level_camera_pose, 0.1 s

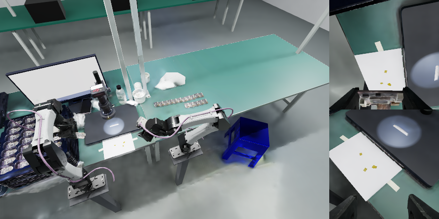R -140 824 491, -76 57 31, 39 1 92, 44. L -507 804 461, 15 99 3, -16 -1 99, 36. Camera 1021, 0 78 62, 100 0 0
R465706373424557531539501592044 L373701365515599503484499599036

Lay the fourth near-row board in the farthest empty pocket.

R470706375427558535543499590054 L362700365513599502478501597030
